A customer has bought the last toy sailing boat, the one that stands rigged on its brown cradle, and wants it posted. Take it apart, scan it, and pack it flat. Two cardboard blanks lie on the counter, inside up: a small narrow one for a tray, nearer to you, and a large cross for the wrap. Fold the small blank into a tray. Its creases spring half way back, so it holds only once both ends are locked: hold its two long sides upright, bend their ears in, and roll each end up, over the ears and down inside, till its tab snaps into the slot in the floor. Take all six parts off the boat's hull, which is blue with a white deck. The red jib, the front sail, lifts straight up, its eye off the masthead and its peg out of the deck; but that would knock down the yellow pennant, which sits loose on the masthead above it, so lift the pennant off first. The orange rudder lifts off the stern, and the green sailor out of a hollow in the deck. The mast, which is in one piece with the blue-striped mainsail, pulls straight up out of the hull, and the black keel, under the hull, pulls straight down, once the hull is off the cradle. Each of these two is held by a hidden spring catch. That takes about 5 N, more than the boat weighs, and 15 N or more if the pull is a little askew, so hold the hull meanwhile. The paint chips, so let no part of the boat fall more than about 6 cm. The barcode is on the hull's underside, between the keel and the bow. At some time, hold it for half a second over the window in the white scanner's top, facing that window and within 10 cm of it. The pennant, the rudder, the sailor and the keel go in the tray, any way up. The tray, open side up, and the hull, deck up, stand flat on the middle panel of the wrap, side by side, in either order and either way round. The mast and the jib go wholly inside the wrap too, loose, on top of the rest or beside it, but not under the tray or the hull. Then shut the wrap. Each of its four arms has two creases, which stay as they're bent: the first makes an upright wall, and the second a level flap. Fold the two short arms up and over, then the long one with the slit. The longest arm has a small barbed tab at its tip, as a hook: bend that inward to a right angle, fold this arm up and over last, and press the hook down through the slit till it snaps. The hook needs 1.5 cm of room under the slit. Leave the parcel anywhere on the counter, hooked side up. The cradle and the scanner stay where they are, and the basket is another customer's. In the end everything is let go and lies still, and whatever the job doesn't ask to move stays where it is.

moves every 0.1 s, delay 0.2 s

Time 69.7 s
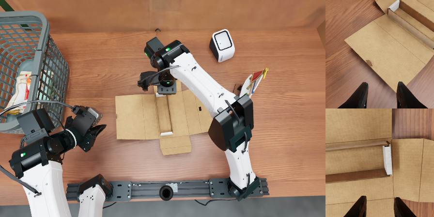C571 R502672327494599508502492600027 L445653288544572554578500437027

R562482476512549512500
R562485477512550512500
R562487478513550513500
R563491479514550513500
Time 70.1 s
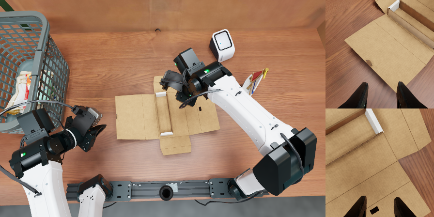C571 R519664319487595528545480587027 L445653288544572554578500437027

R564495479514550513500
R564500479514551513500
R564503478514551513500
R564504478514550514500
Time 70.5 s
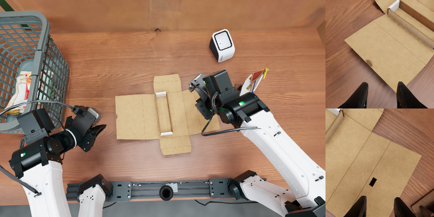C571 R537661311491587548581479554027 L445653288544572554578500437027

R565504478515550514500
R562505480515548513500
R559506481514546512500
R550513490514538509500
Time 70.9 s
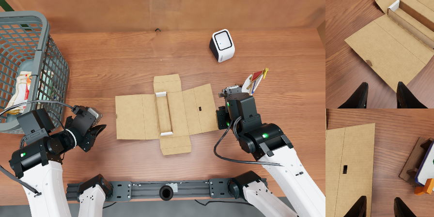C571 R554661304503580560598486514027 L445653288544572554578500437027

R543519498515531507500
R532527505512520502500
R524532508509513499500
R516525504504507498500
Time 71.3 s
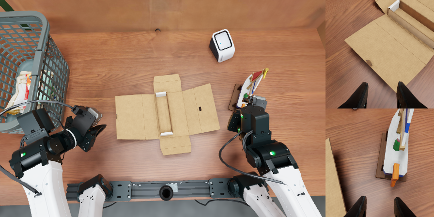C571 R569664302520569570596500472027 L445653288544572554578500437027

R512518498499505497500
R509510497499504498500
R508506498500504498500
R508506497499504498500
